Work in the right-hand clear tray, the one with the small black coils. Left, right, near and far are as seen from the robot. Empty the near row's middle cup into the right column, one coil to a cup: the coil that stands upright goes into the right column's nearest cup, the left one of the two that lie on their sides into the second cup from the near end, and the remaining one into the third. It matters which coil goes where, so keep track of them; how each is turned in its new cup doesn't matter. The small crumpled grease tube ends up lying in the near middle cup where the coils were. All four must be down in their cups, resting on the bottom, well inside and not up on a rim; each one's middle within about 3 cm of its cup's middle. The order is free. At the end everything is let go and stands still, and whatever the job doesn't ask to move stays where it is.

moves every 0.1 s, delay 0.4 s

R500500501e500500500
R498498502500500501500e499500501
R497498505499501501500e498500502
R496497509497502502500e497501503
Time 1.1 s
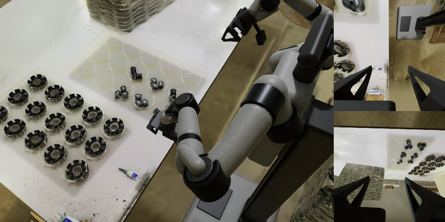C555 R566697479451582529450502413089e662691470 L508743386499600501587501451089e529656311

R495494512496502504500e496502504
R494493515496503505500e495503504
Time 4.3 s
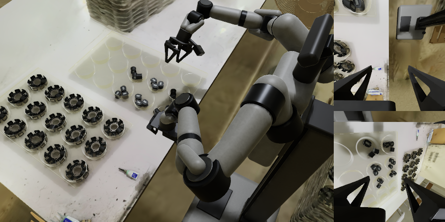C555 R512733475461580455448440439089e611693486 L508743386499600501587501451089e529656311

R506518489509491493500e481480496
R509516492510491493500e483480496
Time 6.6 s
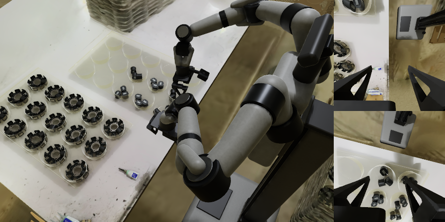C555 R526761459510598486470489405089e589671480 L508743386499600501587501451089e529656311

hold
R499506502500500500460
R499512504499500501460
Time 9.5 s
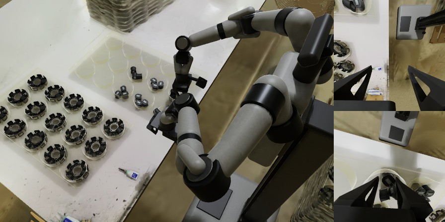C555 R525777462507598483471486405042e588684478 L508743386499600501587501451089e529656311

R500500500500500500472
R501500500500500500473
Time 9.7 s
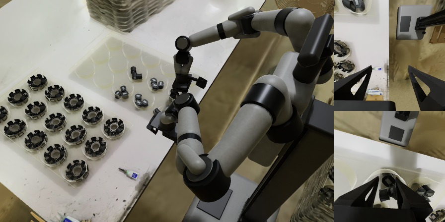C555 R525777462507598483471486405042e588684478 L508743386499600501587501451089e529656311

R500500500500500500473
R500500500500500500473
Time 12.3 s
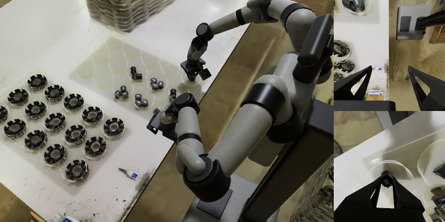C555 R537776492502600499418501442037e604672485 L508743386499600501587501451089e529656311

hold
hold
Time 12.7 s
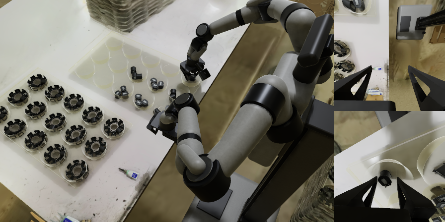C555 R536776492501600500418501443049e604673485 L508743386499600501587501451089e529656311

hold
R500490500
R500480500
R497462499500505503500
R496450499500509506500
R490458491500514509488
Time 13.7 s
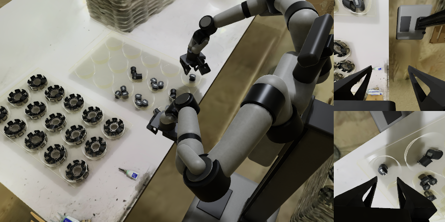C555 R534762490494600499414495450047e610664486 L508743386499600501587501451089e529656311

R481506471498518512500
R479507469498517511500
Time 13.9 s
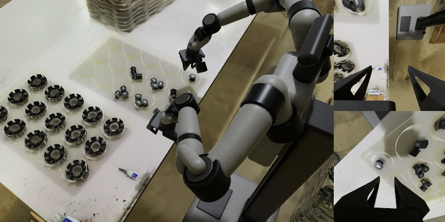C555 R532758489488599502409490459037e613661486 L508743386499600501587501451089e529656311

R478507466497516511500
R481506470497511508500
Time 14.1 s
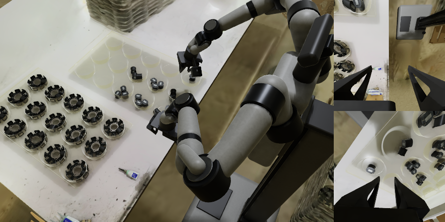C555 R526757483477597503405479475037e614661486 L508743386499600501587501451089e529656311

R487506475497506504500
R494504486498503502500
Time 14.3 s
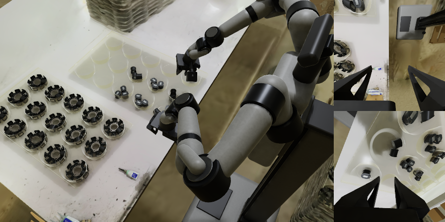C555 R522757478469595507405470488037e613664486 L508743386499600501587501451089e529656311

R498502493
R500502496
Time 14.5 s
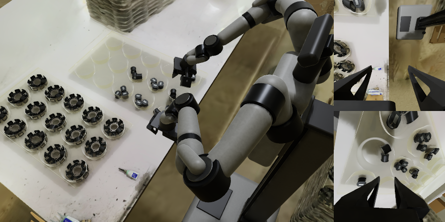C555 R518758474464593510407464497037e611667486 L508743386499600501587501451089e529656311

R501502498
R501502499
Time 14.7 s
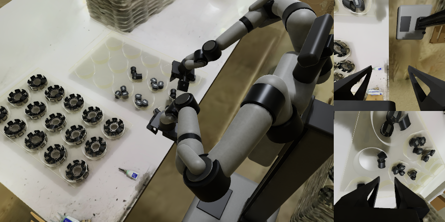C555 R515759469461592510408461502037e608670486 L508743386499600501587501451089e529656311

R501501499
R501501499
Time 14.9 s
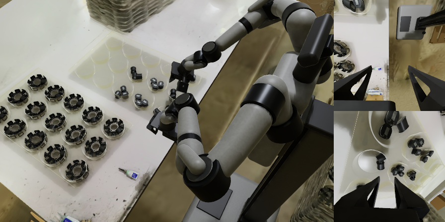C555 R515759468460591510408460503037e608671486 L508743386499600501587501451089e529656311

hold
hold
R500513497499497499500
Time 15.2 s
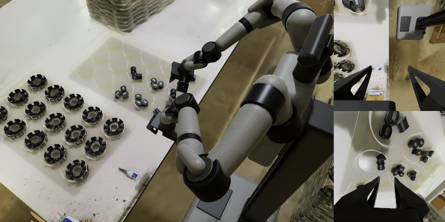C555 R515759468461591510408460503037e608671486 L508743386499600501587501451089e529656311

R500524496498495499500
R501528495498495499500
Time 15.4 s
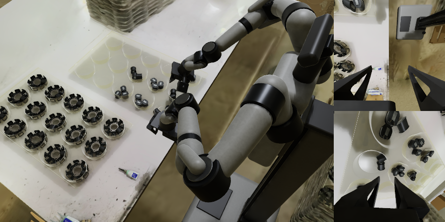C555 R515759468461591509408460503037e607671486 L508743386499600501587501451089e529656311

R501516497499497500500
R499510497
R498511499
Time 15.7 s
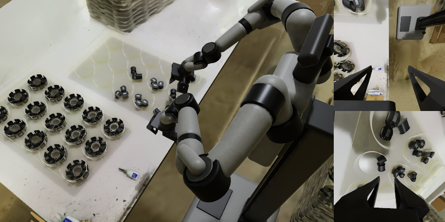C555 R515762467461592508408461502037e607672486 L508743386499600501587501451089e529656311

R499514499
R499511498
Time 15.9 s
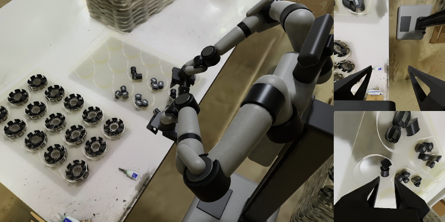C555 R516767467462592506408462501037e606675485 L508743386499600501587501451089e529656311

R498507498
R498505499
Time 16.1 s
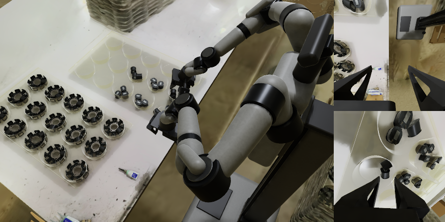C555 R516769467461592505408461500037e606676485 L508743386499600501587501451089e529656311

R498505499
R498505499
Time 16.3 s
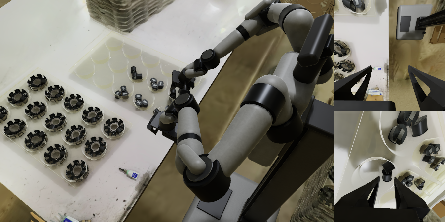C555 R516772467462592505408462501037e606678485 L508743386499600501587501451089e529656311

R498506499
R498504499
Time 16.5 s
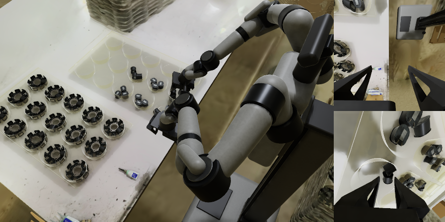C555 R516773466462592505408462500037e605679485 L508743386499600501587501451089e529656311

R498502500
R498500500
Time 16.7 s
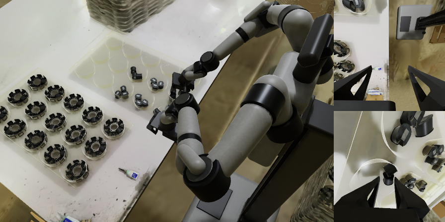C555 R516775466462592505408462500037e605680484 L508743386499600501587501451089e529656311

hold
R498499499
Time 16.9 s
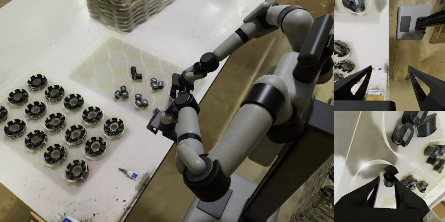C555 R516776466462592505408461500037e605681484 L508743386499600501587501451089e529656311

R498499499
hold
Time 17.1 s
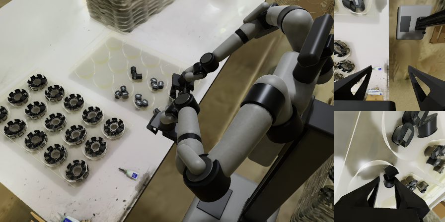C555 R516776466461592505408461500037e605681484 L508743386499600501587501451089e529656311

hold
hold
hold
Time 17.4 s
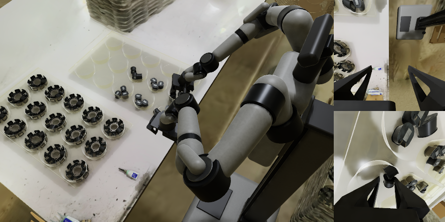C555 R516776466461592505408461500037e605681484 L508743386499600501587501451089e529656311

R500500500500500500463
R500500501500500500463
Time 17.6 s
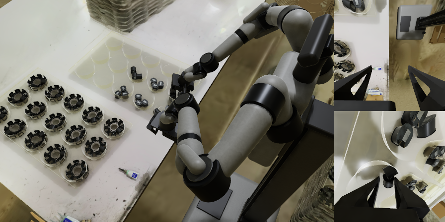C555 R516776466461592505408461500037e605681484 L508743386499600501587501451089e529656311

R502502500500500499476
R502501500500500499476
R501500500500500499476
